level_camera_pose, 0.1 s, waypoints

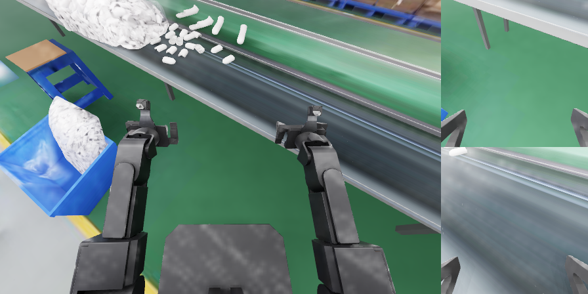R 245 445 342, -2 39 92, 100 0 2, 99. L -201 446 339, 2 53 85, 100 1 -3, 99. Base. Camera 488, 0 87 50, 100 0 0
R561611336498539592600500502099 L450612335502553585600501497099 B500500500

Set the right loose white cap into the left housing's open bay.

R564609336 L449609336503568573600503493088
